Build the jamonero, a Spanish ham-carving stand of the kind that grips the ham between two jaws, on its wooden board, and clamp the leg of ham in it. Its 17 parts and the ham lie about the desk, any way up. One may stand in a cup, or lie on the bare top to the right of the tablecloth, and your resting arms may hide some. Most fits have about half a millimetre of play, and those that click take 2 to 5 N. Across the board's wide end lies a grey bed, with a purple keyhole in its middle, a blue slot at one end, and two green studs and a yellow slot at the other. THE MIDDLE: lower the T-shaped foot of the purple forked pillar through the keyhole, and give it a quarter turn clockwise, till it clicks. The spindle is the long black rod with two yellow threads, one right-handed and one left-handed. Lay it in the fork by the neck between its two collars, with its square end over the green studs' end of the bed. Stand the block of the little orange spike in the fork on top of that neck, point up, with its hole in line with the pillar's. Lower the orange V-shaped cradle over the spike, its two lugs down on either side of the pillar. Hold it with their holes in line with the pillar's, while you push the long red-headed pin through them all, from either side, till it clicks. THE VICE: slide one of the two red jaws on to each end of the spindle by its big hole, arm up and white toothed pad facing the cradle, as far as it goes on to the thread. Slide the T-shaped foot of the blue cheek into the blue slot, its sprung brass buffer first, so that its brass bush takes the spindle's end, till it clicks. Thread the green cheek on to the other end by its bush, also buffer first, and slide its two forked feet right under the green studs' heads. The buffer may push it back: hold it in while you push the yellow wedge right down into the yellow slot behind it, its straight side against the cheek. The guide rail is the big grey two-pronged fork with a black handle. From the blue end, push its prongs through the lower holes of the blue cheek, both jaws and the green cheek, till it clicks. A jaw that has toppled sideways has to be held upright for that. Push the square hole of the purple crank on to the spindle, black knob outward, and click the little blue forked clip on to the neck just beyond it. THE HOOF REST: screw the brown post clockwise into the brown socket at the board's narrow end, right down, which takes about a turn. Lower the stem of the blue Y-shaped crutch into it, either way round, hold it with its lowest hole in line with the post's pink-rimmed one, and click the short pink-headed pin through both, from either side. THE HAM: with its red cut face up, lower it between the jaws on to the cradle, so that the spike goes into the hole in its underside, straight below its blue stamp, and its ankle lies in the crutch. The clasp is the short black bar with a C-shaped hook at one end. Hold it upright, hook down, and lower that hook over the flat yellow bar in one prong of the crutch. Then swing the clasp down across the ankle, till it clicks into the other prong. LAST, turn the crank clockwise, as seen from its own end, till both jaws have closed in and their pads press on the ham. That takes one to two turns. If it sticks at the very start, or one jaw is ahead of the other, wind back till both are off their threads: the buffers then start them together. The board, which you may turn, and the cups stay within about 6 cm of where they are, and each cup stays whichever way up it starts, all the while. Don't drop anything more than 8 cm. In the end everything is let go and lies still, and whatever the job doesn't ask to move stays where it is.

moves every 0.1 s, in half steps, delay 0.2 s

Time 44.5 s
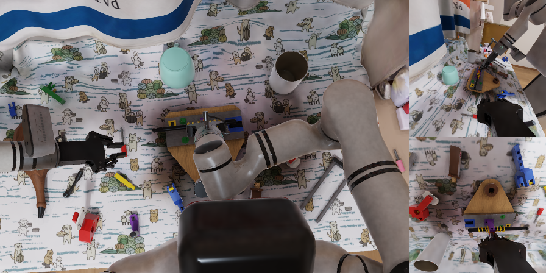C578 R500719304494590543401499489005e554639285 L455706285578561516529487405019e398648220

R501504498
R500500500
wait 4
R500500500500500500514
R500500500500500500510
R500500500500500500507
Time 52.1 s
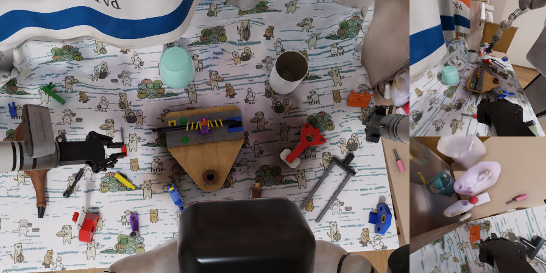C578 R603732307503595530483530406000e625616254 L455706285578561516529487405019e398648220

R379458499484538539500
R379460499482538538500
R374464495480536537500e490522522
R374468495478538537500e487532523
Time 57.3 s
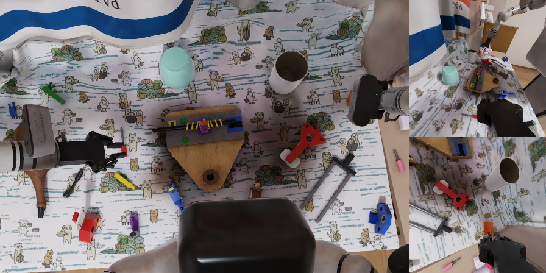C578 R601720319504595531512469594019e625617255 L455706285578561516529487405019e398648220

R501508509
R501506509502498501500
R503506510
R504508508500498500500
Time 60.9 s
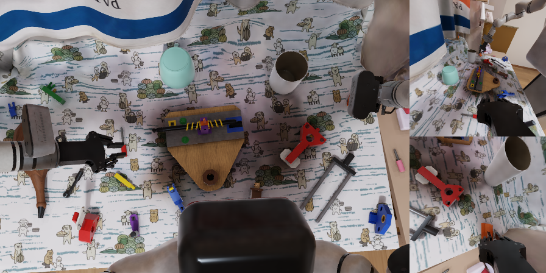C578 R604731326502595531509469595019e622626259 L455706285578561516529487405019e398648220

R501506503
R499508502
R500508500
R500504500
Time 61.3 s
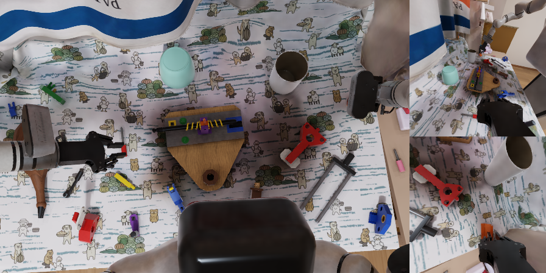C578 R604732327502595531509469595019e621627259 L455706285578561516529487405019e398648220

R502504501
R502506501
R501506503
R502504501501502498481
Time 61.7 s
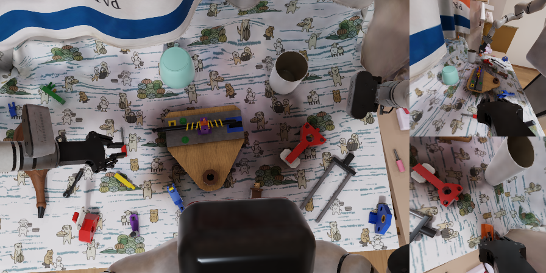C578 R604733327502595531509469595019e621628260 L455706285578561516529487405019e398648220

R500502500500502500481
R498500499500498500490
hold
hold
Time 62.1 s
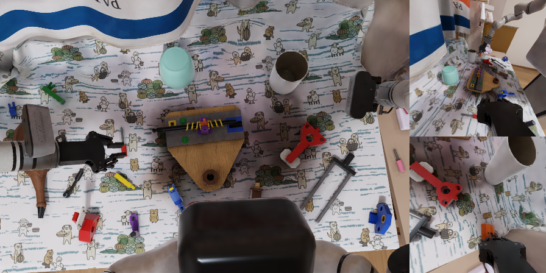C578 R604734327503595531509469595004e621629260 L455706285578561516529487405019e398648220

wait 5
R486474493499502502497
R471446487499504504497
R434444476498510512497
R405456464498514518497
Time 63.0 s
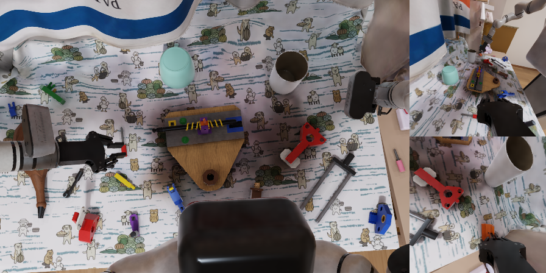C578 R601731326501595531511469595004e621627260 L455706285578561516529487405019e398648220

R388464456495514519497
R391464461493514519497
R387464466491516518497e485520518
R383464464489516519497e479528524
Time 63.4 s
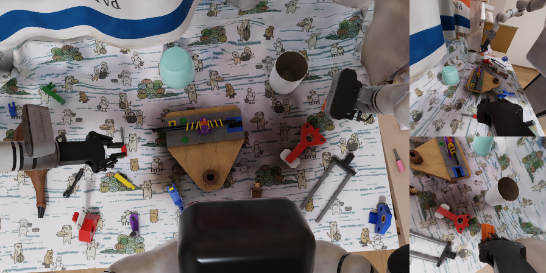C578 R582722318492596528526474593004e622623260 L455706285578561516529487405019e398648220

R378468462486518522497
R378468462484520522497
R374466467483522524497
R373464469480524525497
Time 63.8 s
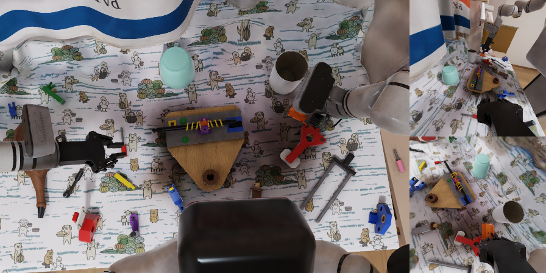C578 R562715312484596523541485590004e618626264 L455706285578561516529487405019e398648220

R375466470476528525497
R374468472473530527497e442540538
R381472476469532527497e445546529
R387478477466534528497
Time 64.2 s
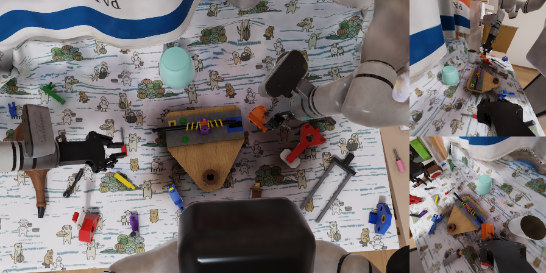C578 R534707306469594513562509578004e608631274 L455706285578561516529487405019e398648220

R405484485465534528497
R417486489464534530497
R436494496463536527497
R446498497461536526497
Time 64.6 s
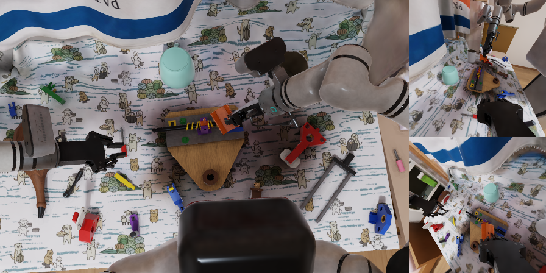C578 R516703303455589503573535558004e600637278 L455706285578561516529487405019e398648220

R464506504459536526497
R474510508461536526497
R488528504472522518497
R494542500486510510497
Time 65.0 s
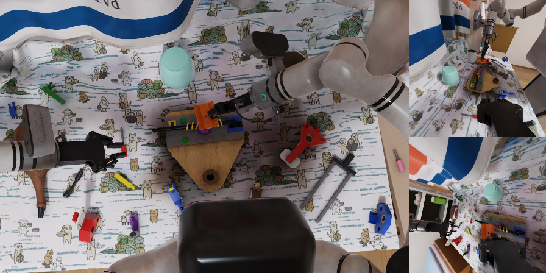C578 R505703304437577494575563521004e597645276 L455706285578561516529487405019e398648220

R494530498494504504497
R495512496
hold
hold
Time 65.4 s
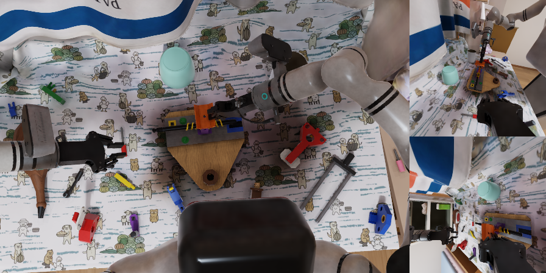C578 R504709304431572492572569509004e596651272 L455706285578561516529487405019e398648220

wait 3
R501502498
R501504498498498499497
R501506498
R499506496497496501497
R498506493
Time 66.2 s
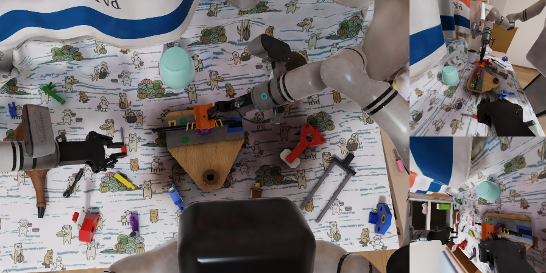C578 R504710304431572492572569509004e595651272 L455706285578561516529487405019e398648220

R499504496
R499502497
R501506498
R499506497498498499497
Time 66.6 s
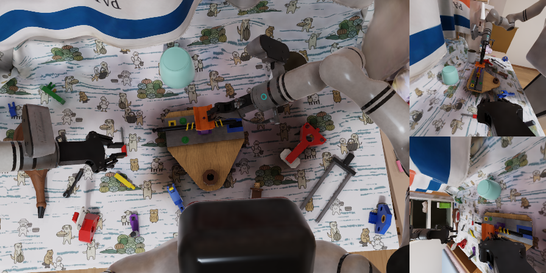C578 R504711304431572490571570510004e595651273 L455706285578561516529487405019e398648220

R501506498
R499504497
R499506496
R499508496
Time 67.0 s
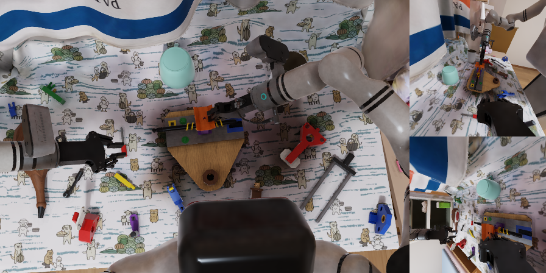C578 R504712304431572489571570510004e594652273 L455706285578561516529487405019e398648220

R501508498
R500506500
R500506500
R500506500
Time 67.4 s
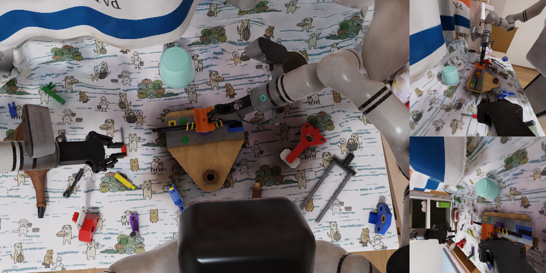C578 R504713304431572489571570510004e594652272 L455706285578561516529487405019e398648220

R500506500
R500506500
R500508500
R500506500
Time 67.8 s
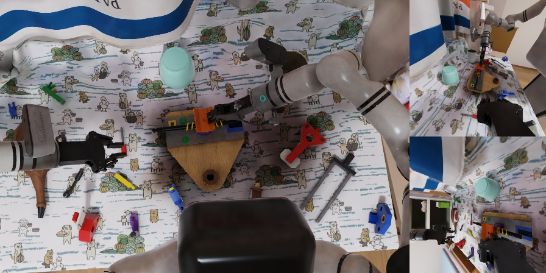C578 R504714304431572489571570510004e593653272 L455706285578561516529487405019e398648220

R501506498
R501506498
R500508500
R500504500
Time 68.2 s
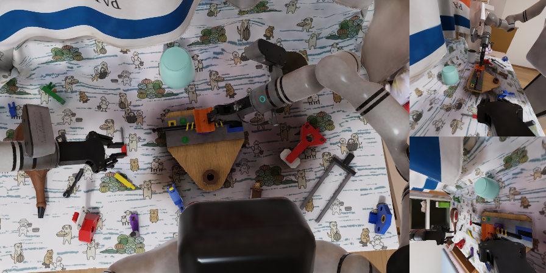C578 R504715304431572489571570510004e593653272 L455706285578561516529487405019e398648220

R500504500
R500506500
R500508500
R500508500
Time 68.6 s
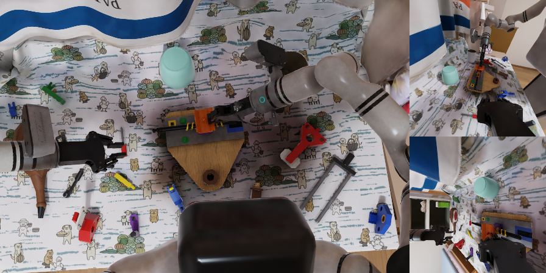C578 R504716304431572489571570510004e593654272 L455706285578561516529487405019e398648220

R500506500
R500504500
R500506500
R500508500
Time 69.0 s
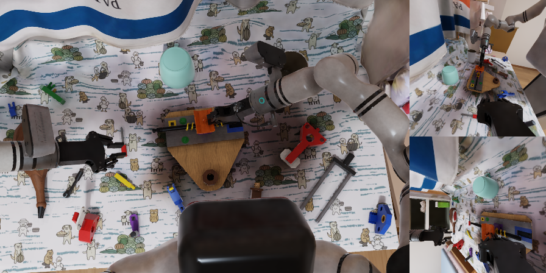C578 R504718304431572489571570510004e592654272 L455706285578561516529487405019e398648220

R500508500
R500506500
hold
hold
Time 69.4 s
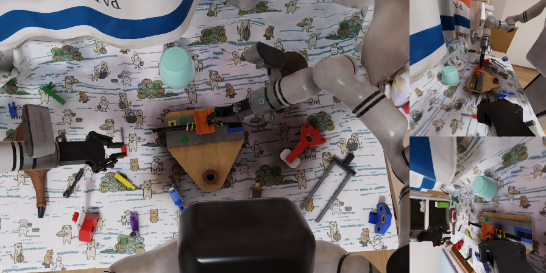C578 R504719304431572489571570510004e592655271 L455706285578561516529487405019e398648220

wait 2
L501524473476490506504
L501546445454480515500
L495554437450478522500
L492552444451478525500
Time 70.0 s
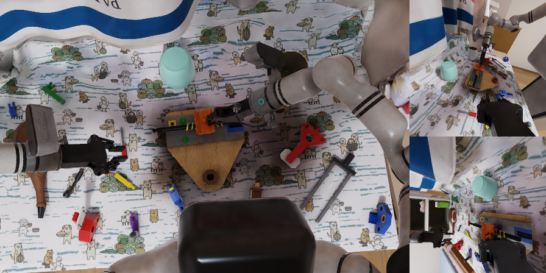C578 R504719304431572489571570510004e592655271 L456709281575565512535476409021e397647220

L490546456454476526500
L491540467458474529500e498496523
L488536481461472533500e500498534
L488534485463472533500
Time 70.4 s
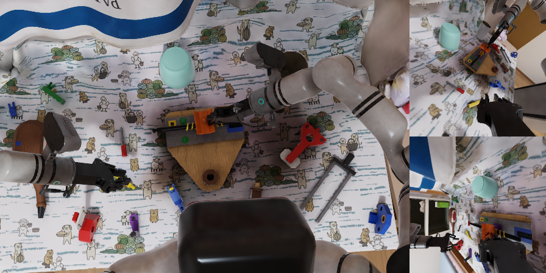C578 R504719304431572489571570510004e592655271 L455718270564577500554455429023e396644220

L487526502468470535500
L485522514472468537500
L487516531480466537500
L490514541483464541500
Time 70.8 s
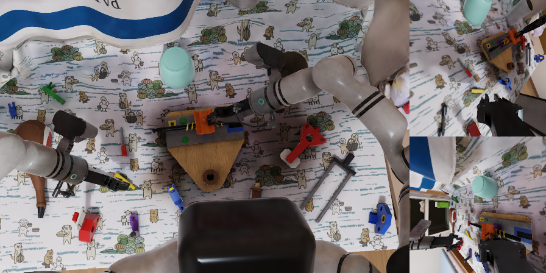C578 R504719304431572489571570510004e592655271 L452726268543590488582456463023e396643230

L494508557491462542500
L497504569498460540500
L499502580505460538500
L501502585510460538500
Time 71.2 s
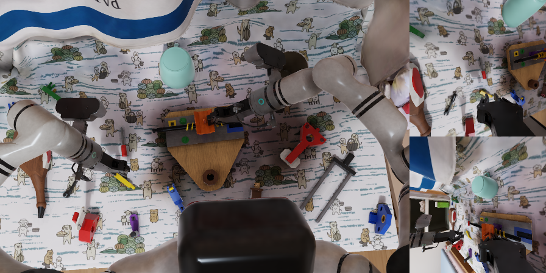C578 R504719304431572489571570510004e592655271 L449728275522597486597477492023e401643244

L506500553509480522500
L507498517504498506500
hold
hold
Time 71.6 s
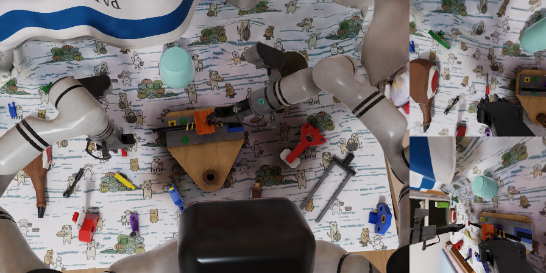C578 R504719304431572489571570510004e592655271 L449729289502600494598500517023e410643258

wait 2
L498518499
L499532497
L503536497
L504524499
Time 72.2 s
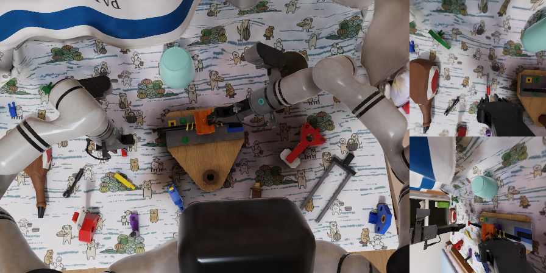C578 R504719304431572489571570510004e592655271 L449731289501600494598500517023e410644258

L503520499
L503518499
L503516499
L503514499
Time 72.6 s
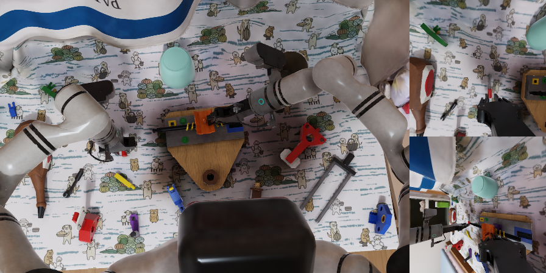C578 R504719304431572489571570510004e592655271 L449735289501600494598500518023e411647257

L501516498
L503512499
L503510499
L503510499
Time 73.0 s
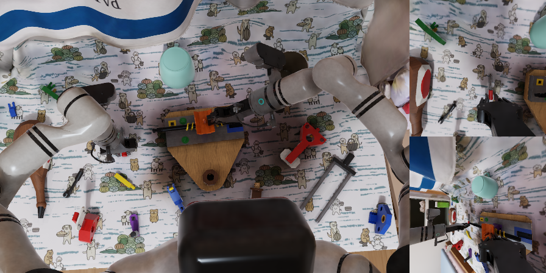C578 R504719304431572489571570510004e592655271 L449738288501600494598500518023e412648256

L501508498498498499477
L502504501498500499477
L504500501500500500487
L504500501500500500488
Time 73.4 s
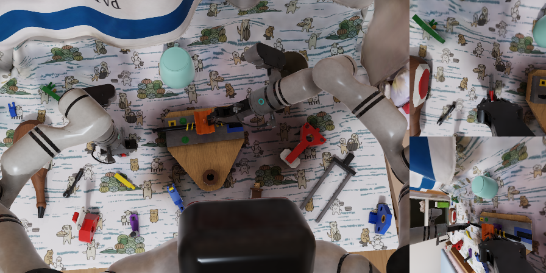C578 R504719304431572489571570510004e592655271 L449740288501600493598500518013e412649256

L502500501500500500488
L502500501500500500488
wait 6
L506476496502502494490
L513454492503502486490
L550460480506500472490
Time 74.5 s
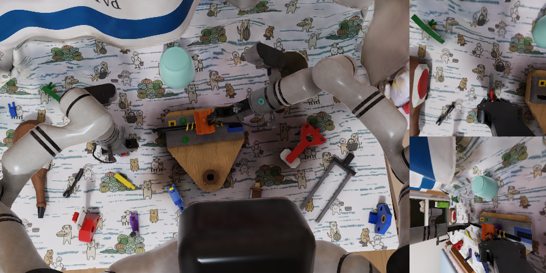C578 R504719304431572489571570510004e592655271 L450739288502600493598499518012e412649256

L585476465508500460490
L609484456507500458490
L608486460507498464490
L615482463508500467490
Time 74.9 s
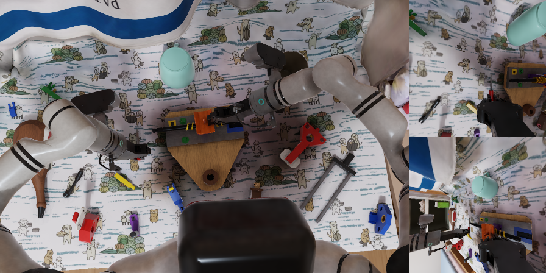C578 R504719304431572489571570510004e592655271 L463732284523597498596478516012e407649248

L617480465508500467490
L616478472508500465490
L617476476509500463490
L597470490510500461490
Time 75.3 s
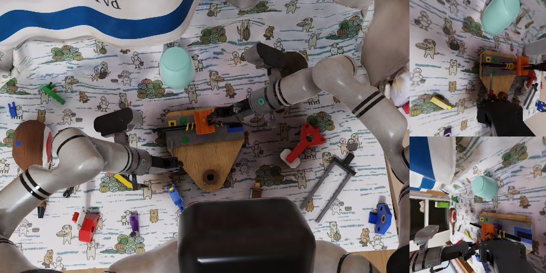C578 R504719304431572489571570510004e592655271 L486728276545589503588455514012e408657240

L580466501510500461490
L538484524506496472490
L512500538502496484490
L498506529500496494490
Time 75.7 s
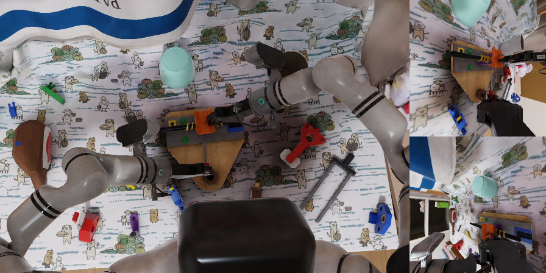C578 R504719304431572489571570510004e592655271 L504722275567574508574433508012e412663232

L505498510
L503498503
hold
hold
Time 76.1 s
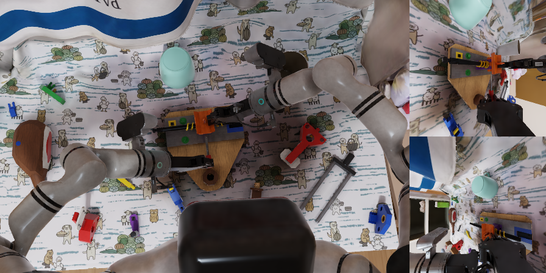C578 R504719304431572489571570510004e592655271 L504723279570571509570430509012e412663232

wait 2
L500498506
L500500511
L499500510
L499500508
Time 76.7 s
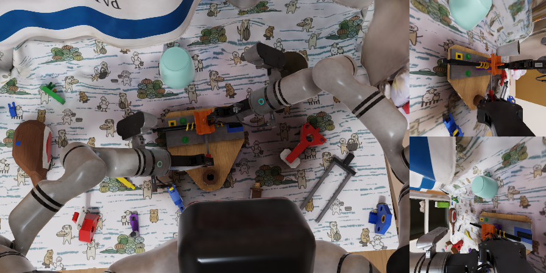C578 R504719304431572489571570510004e592655271 L504723280570571509570429509012e412663232

L499500510
L498500512
L498500512
L499500515
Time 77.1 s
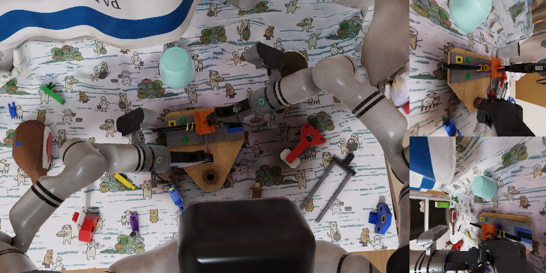C578 R504719304431572489571570510004e592655271 L504723282570571509570429509012e413663234

L499498515
L498498512
L499500510
L499500515
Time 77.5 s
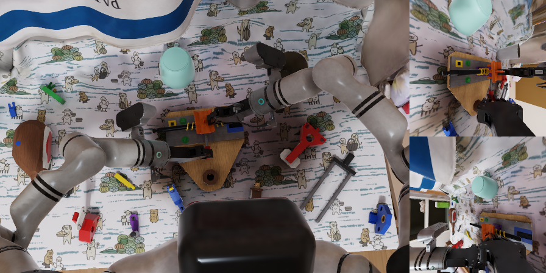C578 R504719304431572489571570510004e592655271 L504723285570571509570429509012e413663236

L500500513
L498500512
L498498512
L498498512
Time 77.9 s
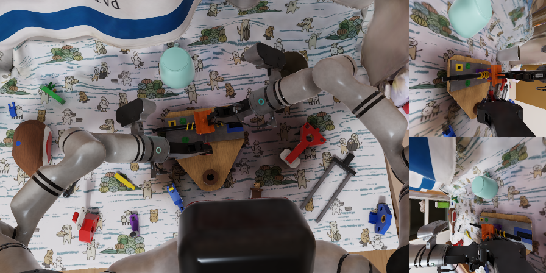C578 R504719304431572489571570510004e592655271 L504723287570571510570429509012e414663237

L498500512
L499500515
L500500513
L500498511
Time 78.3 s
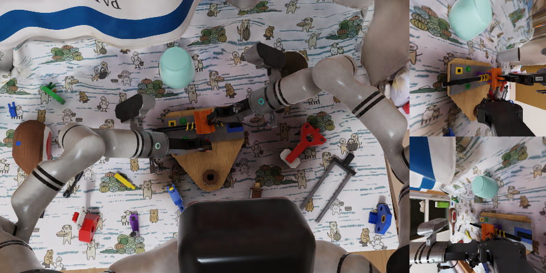C578 R504719304431572489571570510004e592655271 L503723290570571509570429509012e414662239

L498498512
L497500514
L498500518
L500500500500500500490
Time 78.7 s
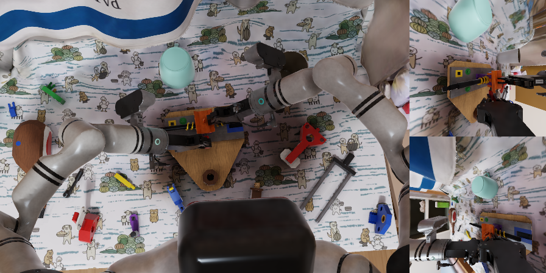C578 R504719304431572489571570510004e592655271 L503723291570571508570429509012e415662241

L500500500
hold
hold
hold
